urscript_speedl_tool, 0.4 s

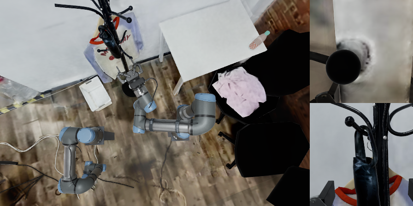R -160 907 425, -51 -26 82, 85 0 53, 88. L -659 2144 -395, 0 100 0, -88 0 47, 79. Camera 2160, 2 98 20, 100 -2 0

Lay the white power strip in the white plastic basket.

speedl(in_tool([0.000, 0.000, 0.000, 0.00, 0.00, 0.00]), a=5) # right
rq_move(0) # right
speedl(in_tool([0.007, 0.030, -0.182, 0.00, 0.00, 0.00]), a=5) # left
rq_move(143) # left
